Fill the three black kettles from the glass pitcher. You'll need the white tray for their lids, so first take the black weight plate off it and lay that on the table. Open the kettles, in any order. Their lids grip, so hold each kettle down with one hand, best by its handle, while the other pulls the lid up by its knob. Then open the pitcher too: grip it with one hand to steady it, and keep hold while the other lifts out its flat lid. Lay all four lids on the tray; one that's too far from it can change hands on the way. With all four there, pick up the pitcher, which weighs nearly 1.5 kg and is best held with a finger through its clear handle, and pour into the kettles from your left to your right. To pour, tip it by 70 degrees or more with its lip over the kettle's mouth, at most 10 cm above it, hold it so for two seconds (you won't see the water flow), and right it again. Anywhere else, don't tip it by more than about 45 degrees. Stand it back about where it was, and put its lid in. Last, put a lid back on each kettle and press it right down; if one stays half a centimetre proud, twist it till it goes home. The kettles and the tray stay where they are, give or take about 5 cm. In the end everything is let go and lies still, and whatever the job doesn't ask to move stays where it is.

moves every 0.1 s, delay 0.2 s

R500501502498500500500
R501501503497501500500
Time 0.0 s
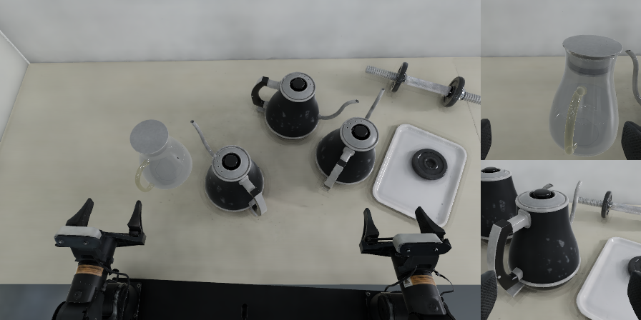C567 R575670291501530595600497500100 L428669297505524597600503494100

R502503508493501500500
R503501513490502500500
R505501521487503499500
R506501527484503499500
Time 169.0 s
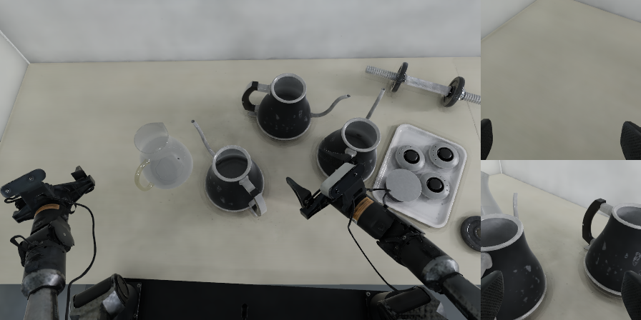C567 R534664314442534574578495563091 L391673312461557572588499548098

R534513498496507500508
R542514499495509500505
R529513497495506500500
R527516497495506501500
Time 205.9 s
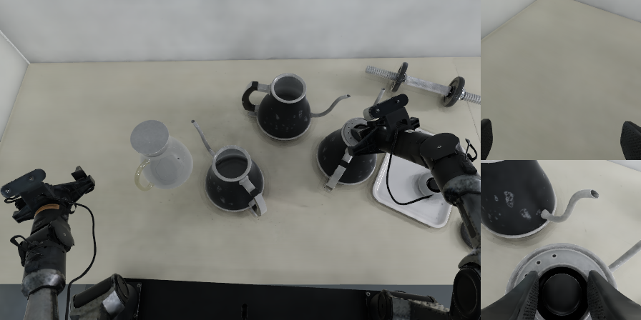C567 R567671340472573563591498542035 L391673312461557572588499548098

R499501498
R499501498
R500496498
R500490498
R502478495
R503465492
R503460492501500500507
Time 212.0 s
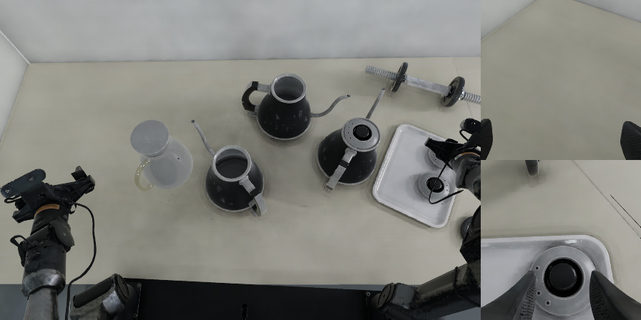C567 R633696336536573557585499447041 L391673312461557572588499548098

R502503500
R501502500
hold
hold
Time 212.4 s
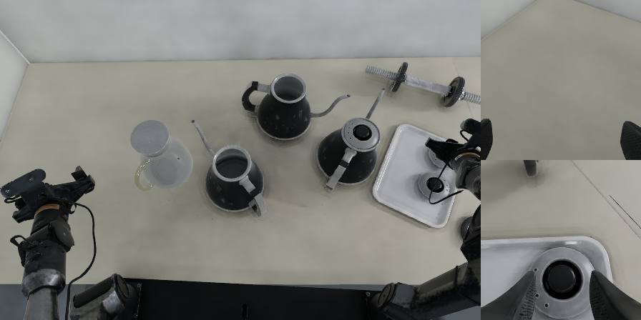C567 R634696337537573558585499447041 L391673312461557572588499548098

hold
hold
R500504500
R501508502
R503517504
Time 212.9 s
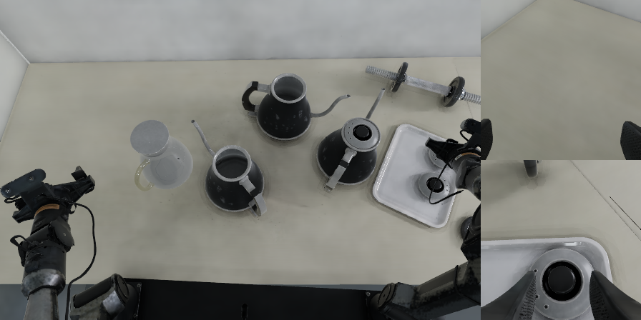C567 R634697337537573558585499447041 L391673312461557572588499548098

R504523507
R504522508
R504518509
R504512509
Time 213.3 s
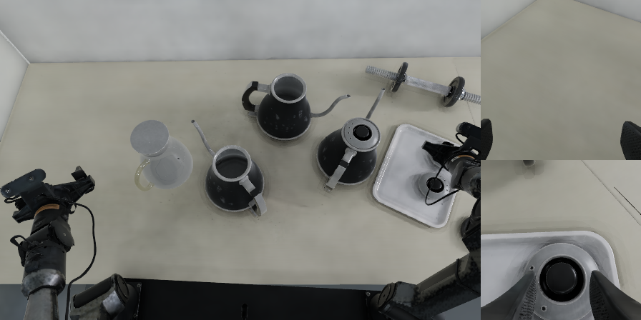C567 R635705338536574557585499447041 L391673312461557572588499548098

R503509509
R502507508
R502506508
R501503506
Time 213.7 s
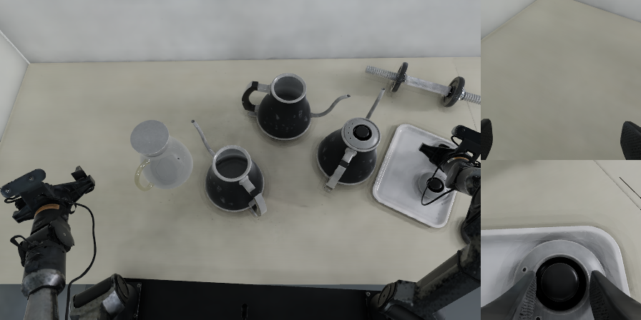C567 R636709339536574557585499447041 L391673312461557572588499548098

R500502504
R498502502
R498502501
R498502501
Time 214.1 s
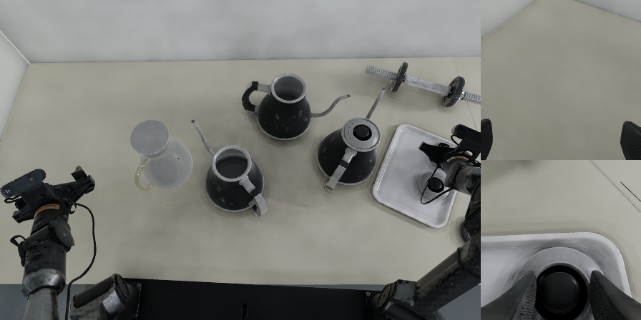C567 R637709340537572558585499447041 L391673312461557572588499548098

R498502501
R498502501
R498502500
R498502499499500501473
R498502499499500501473
R499502499499501501484
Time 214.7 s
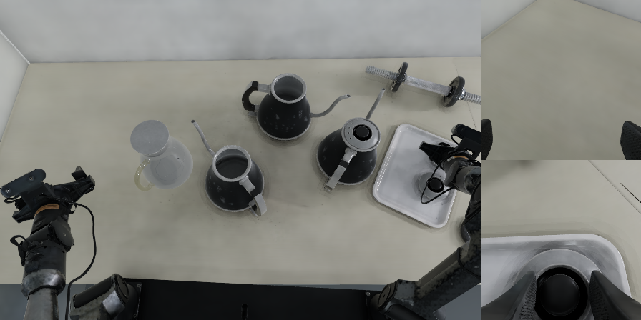C567 R637709341537572558585499447030 L391673312461557572588499548098

R499502499499501501485
R499502499499500501485
R499502499
R499497499
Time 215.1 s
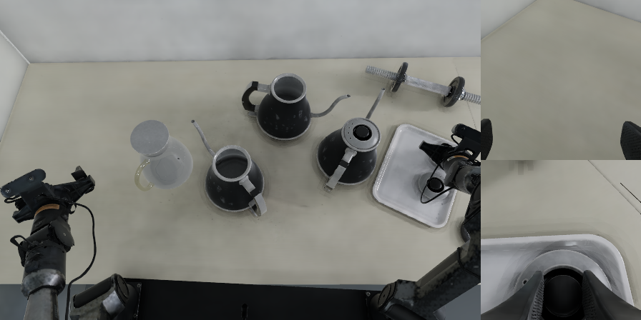C567 R637709341537572558584500446029 L391673312461557572588499548098

R499492499
R497477499499498499490
R494463500500497498490
R481448507502493496490
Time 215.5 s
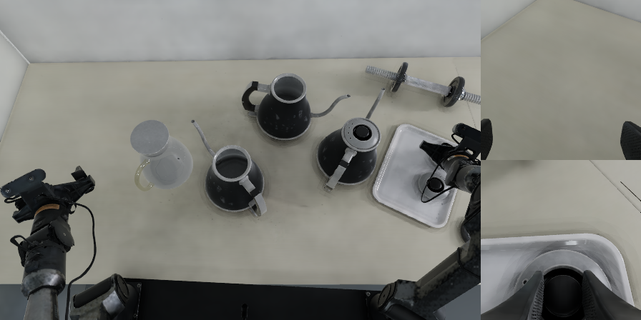C567 R636709340536574556585499447029 L391673312461557572588499548098

R470438515504490494490
R460437519505488494490
R455438520505487494490
R452440520505487495490
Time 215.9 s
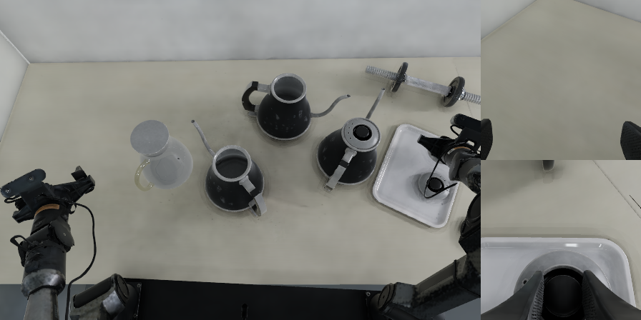C567 R627695342533575558589496455029 L391673312461557572588499548098

R450441519505487496490
R449442519505487497490
R448443519505488497490
R446444518505487498490
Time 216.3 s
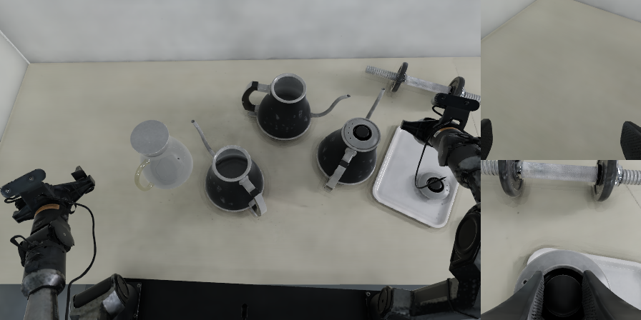C567 R611680349526573563595493469029 L391673312461557572588499548098

R445445517505486498490
R451453514505487499490
R455460511504488500490
R459466509504489500490
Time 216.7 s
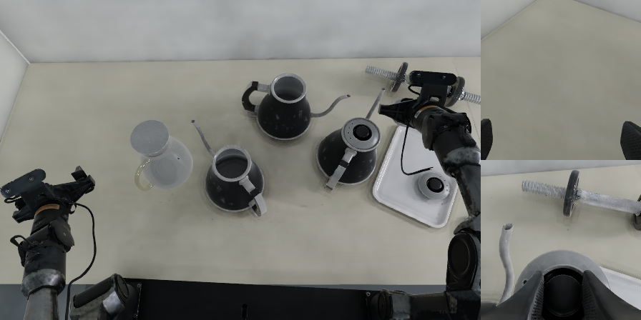C567 R593667355517573567598492484029 L391673312461557572588499548098

R472472506504492500490
R471475505505492500490
R465477505505490501490
R459477506505488501490
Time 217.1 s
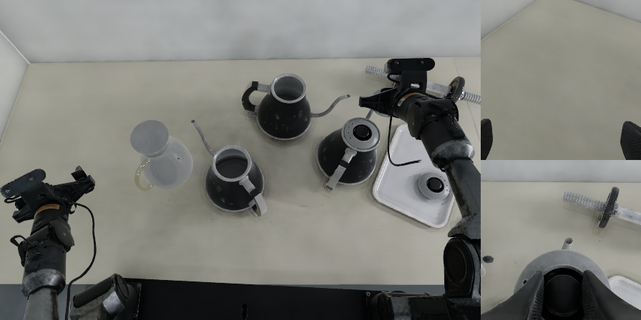C567 R580662357508574567600492496029 L391673312461557572588499548098

R468478505505491501490
R468482505504491502490
R465486504504490502490
R459488505503488502490
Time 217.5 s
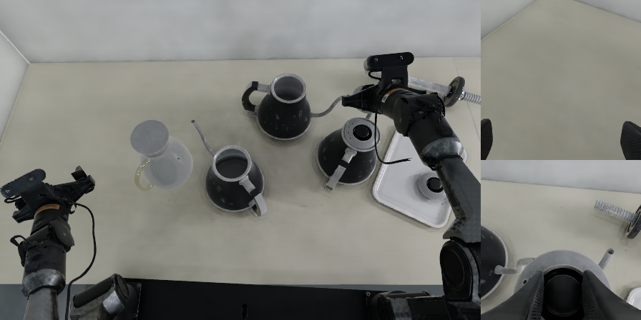C567 R569660358501574568600493506029 L391673312461557572588499548098

R467489505503491502490
R467491504503490502490
R464492504503489502490
R458493504503488502490
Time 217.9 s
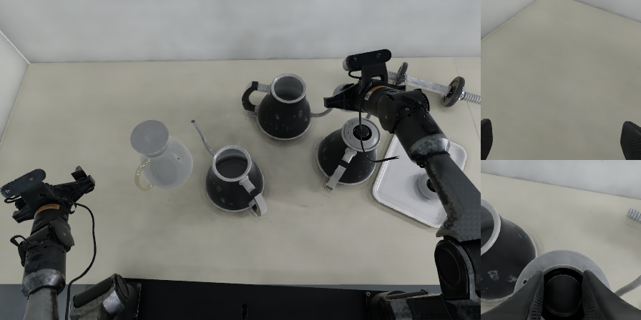C567 R558660358492574567598495518029 L391673312461557572588499548098

R468492504503491502490
R471492504503492502490
R474492504503492502490
R475492504503492502490
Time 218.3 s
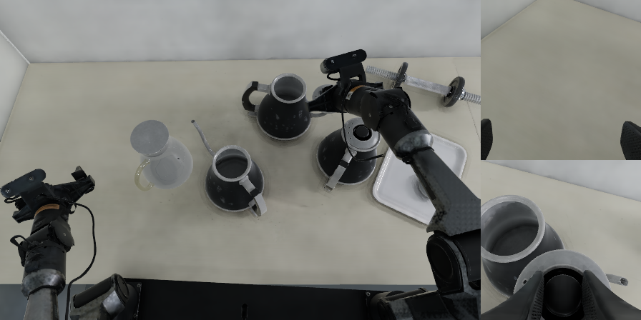C567 R546661359483575564596497529029 L391673312461557572588499548098

R477492504503493502490
R481492504503495502490
R485491504504496502490
R488490504504497502490
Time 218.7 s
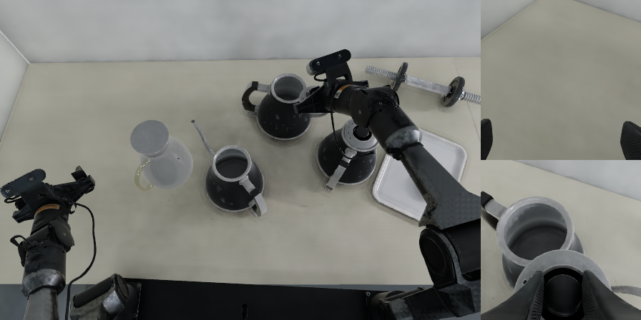C567 R539662359477576561593499537029 L391673312461557572588499548098

R489490504504497502490
R490489505504498502490
R490490505504498502490
R491490505504498502490
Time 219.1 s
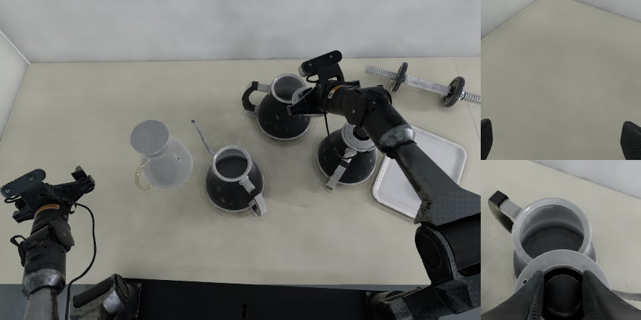C567 R535663359474576560592500540029 L391673312461557572588499548098

R493490505504498502490
R496488505504499502490
R498487505505500502490
R499487505505500501490
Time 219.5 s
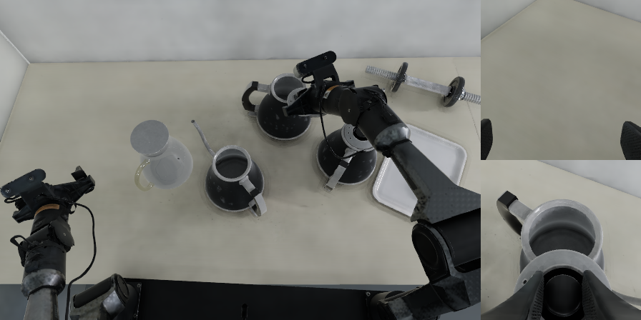C567 R533664359472576559591500542029 L391673312461557572588499548098

R499488505505500501490
R500488505505500501490
R500488505504501501490
R500489504504501501490
R500491503503501501490
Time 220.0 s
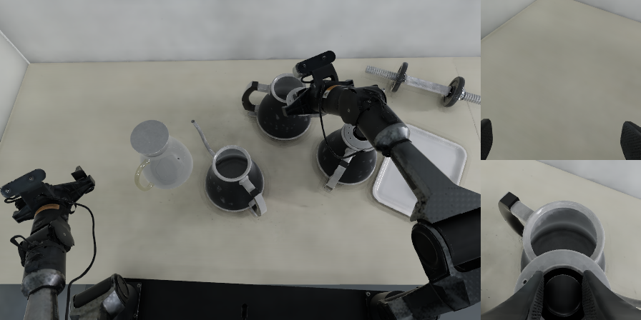C567 R532663359472575560590500543029 L391673312461557572588499548098

R500494501
R500496500
R500498500
hold
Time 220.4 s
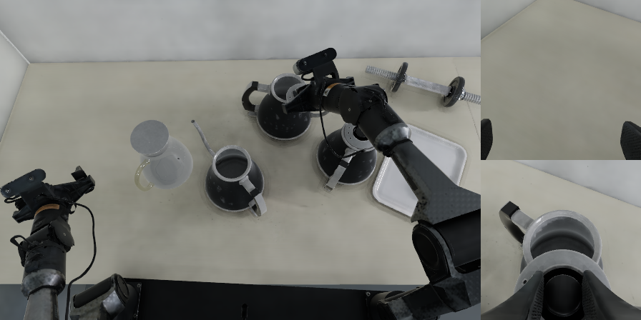C567 R532661360471573562591500542029 L391673312461557572588499548098

hold
hold
R499499504
R496499507
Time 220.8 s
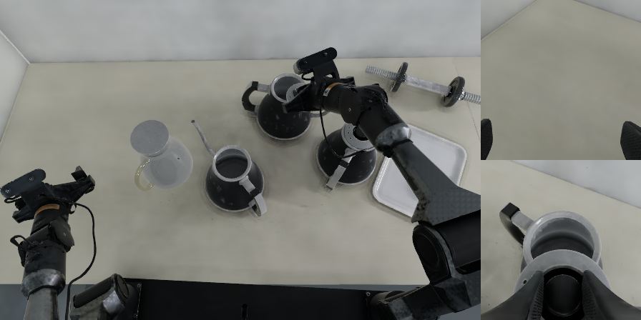C567 R532661360472573562591500542029 L391673312461557572588499548098

R491500517
R487505524
R484514528495500498490
R484520529494500497490
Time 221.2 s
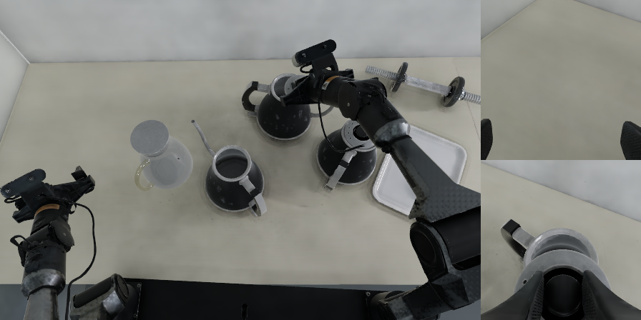C567 R530657366471570565591499542029 L391673312461557572588499548098

R489525519495499497490
R495529509495499498490
R499529501496500498490
R499526500497500499490
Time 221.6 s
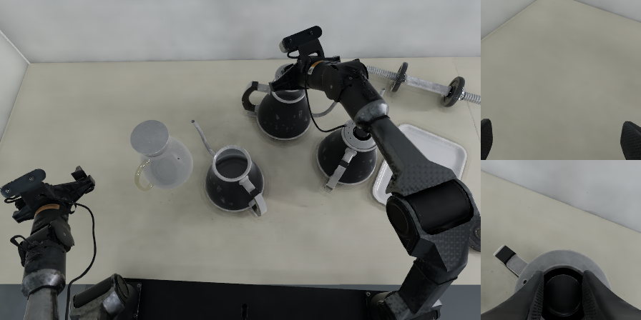C567 R526662374472573563591499542029 L391673312461557572588499548098

R500526500
R500528499
R501527499497499499490
R500525498497499499490
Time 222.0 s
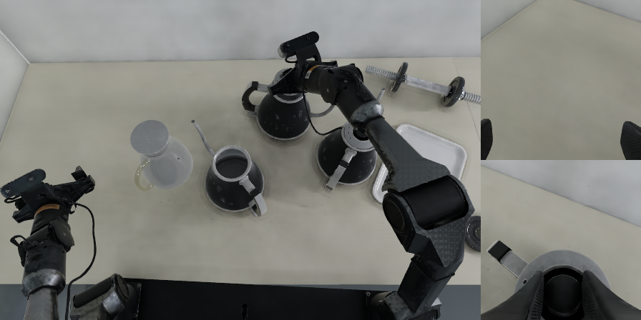C567 R526666374472573563591499541029 L391673312461557572588499548098

R500520498
R500516498
R500514498
R500513498
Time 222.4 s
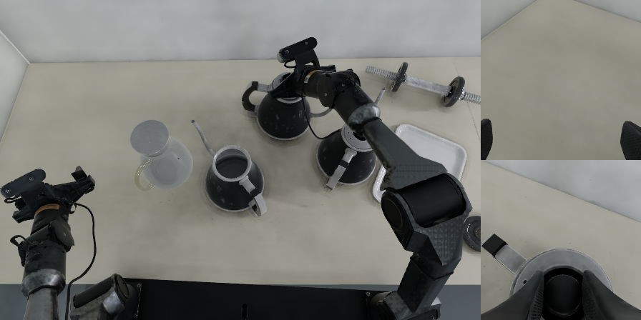C567 R526669374472573563591498542029 L391673312461557572588499548098

R501513498
R501513498
R500512498498500499514
R500508498498500499505
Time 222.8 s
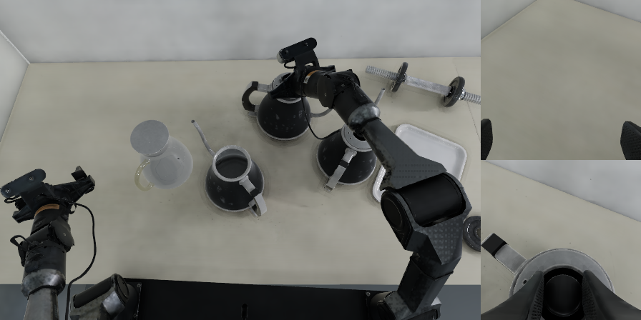C567 R525670374472573562591499542029 L391673312461557572588499548098

R500503499
R501502499
R501502499
R501502499
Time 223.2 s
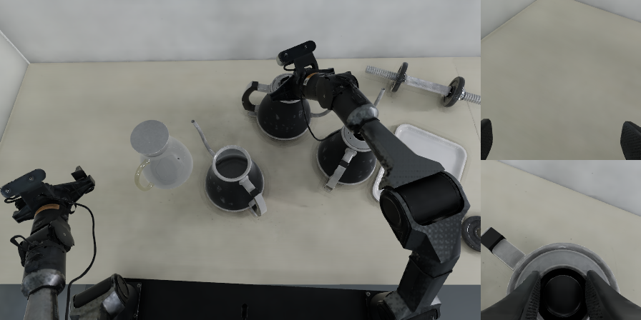C567 R526671374472574561591499542035 L391673312461557572588499548098

R500502499
R501497499
R501491498
R502479495
R504467493
R504462492501500500507
R505462491502500501507
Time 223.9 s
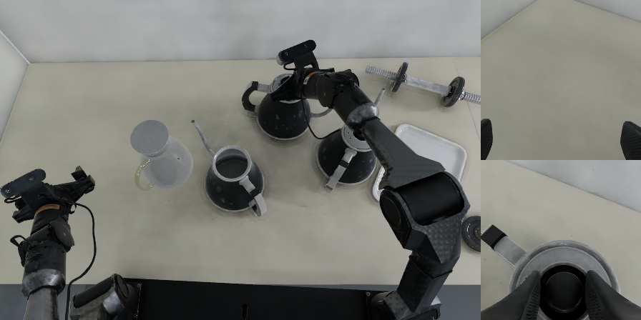C567 R526668372473576559591499542036 L391673312461557572588499548098

R503472494502500501505
R502482496
R502489499
R502490499
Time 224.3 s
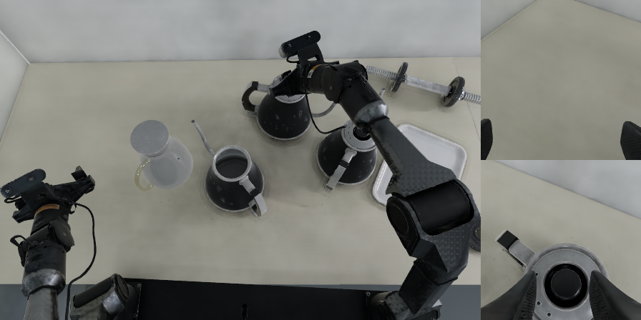C567 R526662371472576559590500543041 L391673312461557572588499548098

R502489499
R502490499
R502491500
R502494501
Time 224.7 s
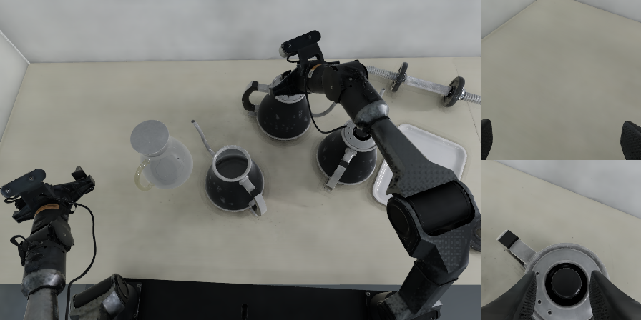C567 R526661370472575560590499543041 L391673312461557572588499548098

R501497501
R501499501
R501500500
hold
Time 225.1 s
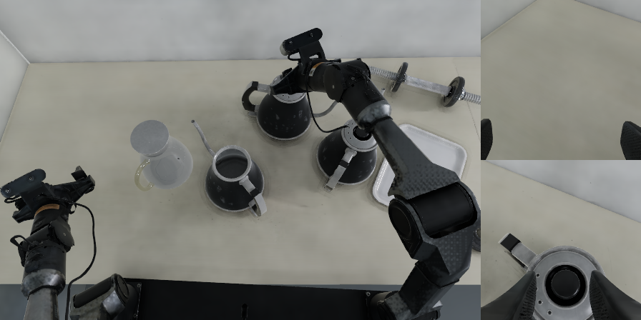C567 R527660370472575560590499543041 L391673312461557572588499548098

R505500499501501499500
R510501498502502499500
R522504495504505498500
R533506493506508497500
R540506492507510497500
R543506492508510497500
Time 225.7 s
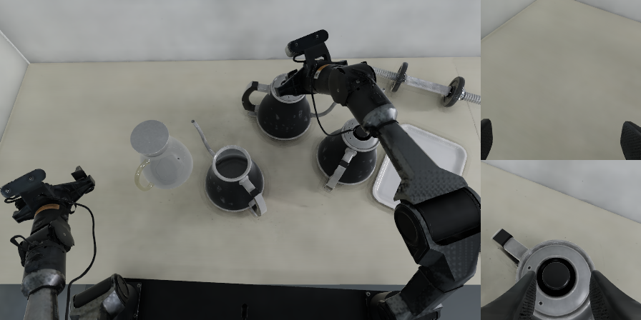C567 R534660368478573564593495537041 L391673312461557572588499548098

R542505492508509497500
R542505492508509497500
R542505491508508497500
R542505490508508498500
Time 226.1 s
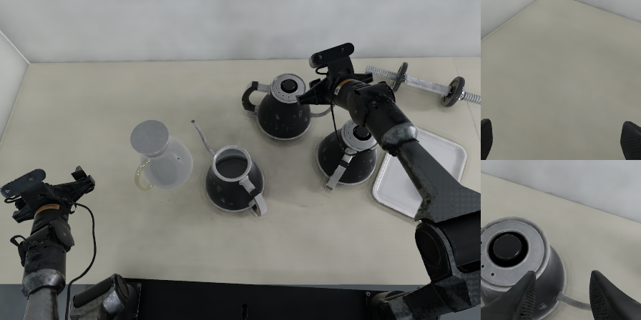C567 R547661364487569571596490527041 L391673312461557572588499548098

R527504494506505499500
R527504494506505499500
R530505492506505499500
R538506489506507499500
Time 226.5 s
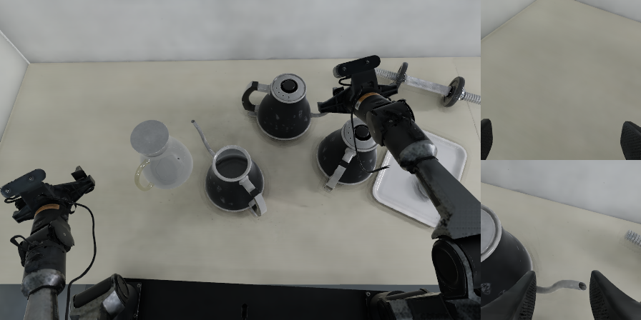C567 R560662361496564577597485517041 L391673312461557572588499548098

R527505492505504499500
R526505492505504499500
R529506490505504499500
R536508487505505500500
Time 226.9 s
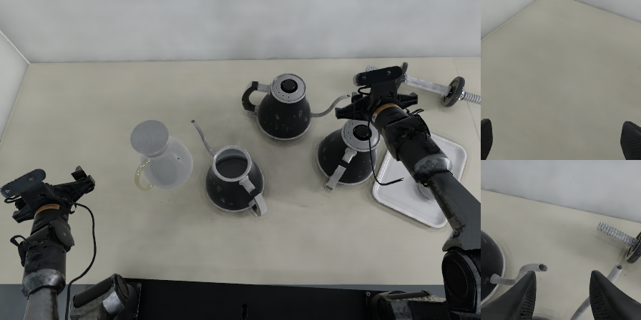C567 R570663358502561580598483511041 L391673312461557572588499548098

R525507491504503500500
R524508490503502501500
R526510487503502501500
R533513483503502501500
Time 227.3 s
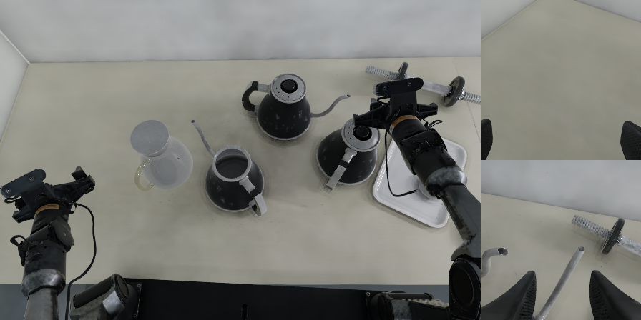C567 R581664354507557582598482504041 L391673312461557572588499548098

R523511488
R519514486500499502500
R520517483500499503500
R524522478499499504500
